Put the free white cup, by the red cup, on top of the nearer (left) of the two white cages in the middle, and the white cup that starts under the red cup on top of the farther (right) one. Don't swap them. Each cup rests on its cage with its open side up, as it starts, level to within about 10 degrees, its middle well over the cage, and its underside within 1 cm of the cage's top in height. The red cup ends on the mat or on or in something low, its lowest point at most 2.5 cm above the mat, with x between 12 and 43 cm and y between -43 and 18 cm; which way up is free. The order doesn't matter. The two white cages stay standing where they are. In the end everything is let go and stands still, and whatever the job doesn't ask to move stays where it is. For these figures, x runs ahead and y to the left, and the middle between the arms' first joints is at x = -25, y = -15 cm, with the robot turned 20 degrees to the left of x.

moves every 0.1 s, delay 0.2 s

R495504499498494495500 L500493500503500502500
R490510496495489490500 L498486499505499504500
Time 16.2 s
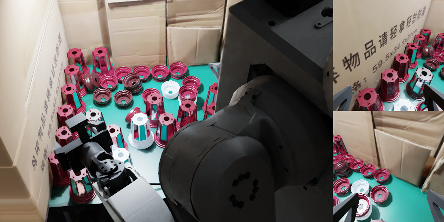C552 R541731482444537574580500560089e632719352 L443726411444532576580498560089e544720287

R488510498496486487500 L498481499507499505500
R488508499496486487500 L498479499508499506500e496498492
R488509498496486487500 L498475498509499507500e495497489
R489510500496486487500 L500473496509500508500
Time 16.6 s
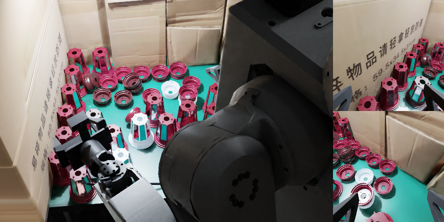C552 R538734481440549563570495571089e637720362 L443720411442522578580497560089e545719286

R488511499496486487495 L502471490511499509500
R489511500496486487495 L505471487512499509500
R489510500496486487495 L509474482512499509500
R490510502496486487500 L510475479512499510500
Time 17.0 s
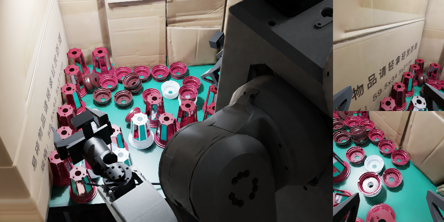C552 R533738479439563549556490583087e643721378 L444709410441505580580497559089e546717283

R491511503498485489500 L512480479509499508500e508486478
R496506503498492491500 L506492487504499503500e501491484
R496507502497492489500e545430631 L506490487503499502500
R495510499495489484495e534414648 L507486486503500502500
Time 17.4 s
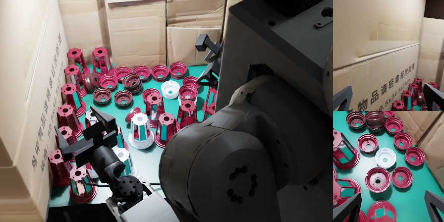C552 R528741478441574532535488593082e648719401 L449698403441484579580497560089e551713276

R495516498493484479495e519401661 L509484483
R499518507493482475495e502389668 L508490484
R504523511492480471500e488378670 L506490485
R512525514493483472500e488383652 L502494491
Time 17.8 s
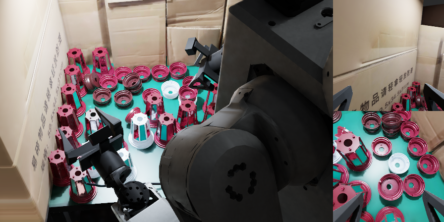C552 R520741474441577523524490596077e654709424 L454693397441480578580497559089e554708270

R516530515492481468500e477376651 L501495493
R521533519492480465500e468370649 L501496493
R526533524493481465500e465368643 L501496494
R530535529494482465500e464371633 L499498496
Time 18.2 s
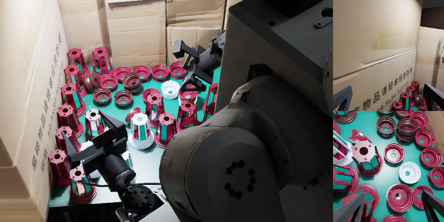C552 R513741470442580514512492599075e651702441 L456690394441480578580497559089e556705267

R535537532494484465500e464375624 L497500498
R538538536495485465500e463378616 L497500499
R541538539495486466500e462381608 L497499499
R542538542496487466500e461385600 L497499499
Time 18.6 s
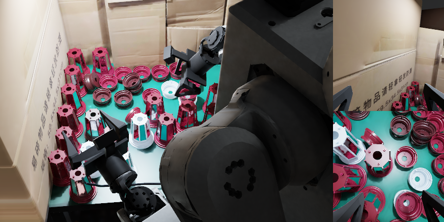C552 R508743466446584506502494600075e646695453 L457690393441480578580497559089e557704266

R544535544497489468500e465390591 L498500499
R545533546497491470500e468396583
R545529547498493473500e473404573
R544525548499495475500e477412564
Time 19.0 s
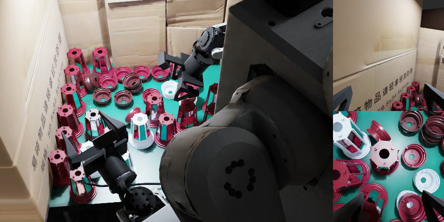C552 R508746464453588500494496600075e641688463 L456690393441480578580497560089e557704266

R542521547500497478500e481420555
R539517546500498481500e485430547
R536514543501499484500e489439538
R531510539501500487500e492449531
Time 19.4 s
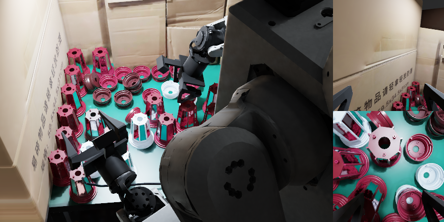C552 R510750466462593497488499599075e637678472 L456690393441480578580497560089e557704266

R527508535502501489500e494459523
R522507529502501491500e497469516
R516504523502502494500e499480510
R507501512
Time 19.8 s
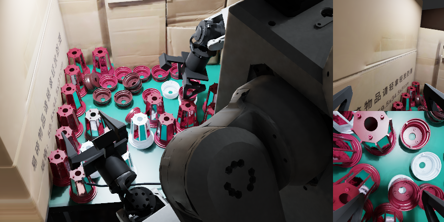C552 R515752472471595496486500599075e635669479 L456690393441480578580497560089e557704266

R500500502
R500503498
R501504497
R501504497
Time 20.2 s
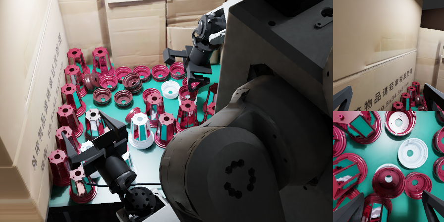C552 R518752478474597498488498599075e635664481 L456690393441480578580497560089e557704266

R501503498
R501503499
hold
hold
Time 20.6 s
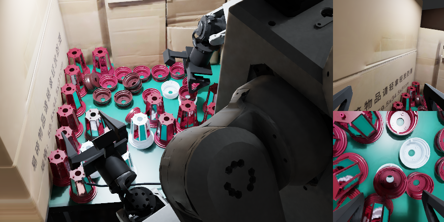C552 R519753477475597498488499599075e635664481 L456690393441480578580497560089e557704266

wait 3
R499509500
R499516499
R500515498
R500512499
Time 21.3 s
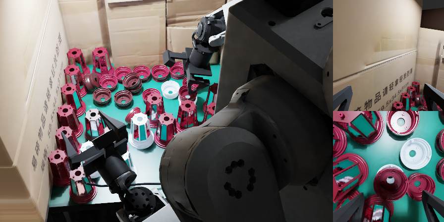C552 R518754477474597498488499599075e634664481 L456690393441480578580497560089e557704266

R498511501
R497510502
R498507501
R499507499
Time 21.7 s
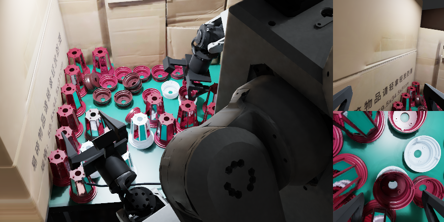C552 R518759476475597497488500599075e633667480 L456690393441480578580497560089e557704266

R499507500
R499508501
R499508501
R499506501
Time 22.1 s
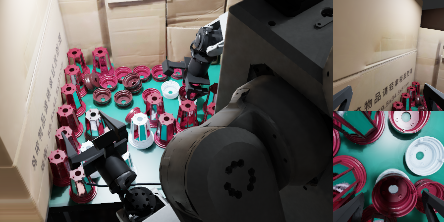C552 R518763476475597497488500599075e632668480 L456690393441480578580497560089e557704266

R499503500500499501470
R499500501500499501470
R500500502500500500485
R501500502501500500488
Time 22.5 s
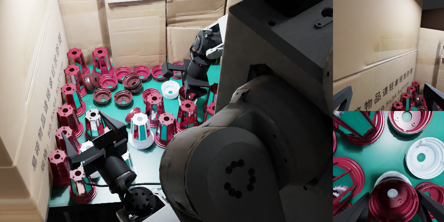C552 R517765476474597497488500599059e631669480 L456690393441480578580497560089e557704266

R501500502501500500488
R500499501500500500488
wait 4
R501490501
R502480502
R509476508
R513476517
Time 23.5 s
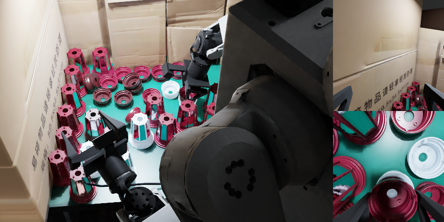C552 R518764475475597497487500599058e632668480 L456690393441480578580497560089e557704266

R522485524
R527493527
R527497525
R526503525
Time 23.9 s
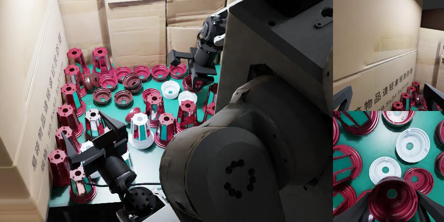C552 R523756481474597497487500599058e638662480 L456690393441480578580497560089e557704266

R526508524
R520507520e514501493
R515513514e509508493
R512521509
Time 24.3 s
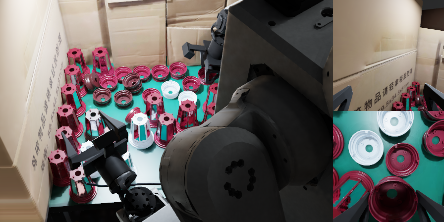C552 R532758489474597497487500599058e644658480 L456690393441480578580497560089e557704266

R515526501
R508520499
R501514500
R497511500e497511496
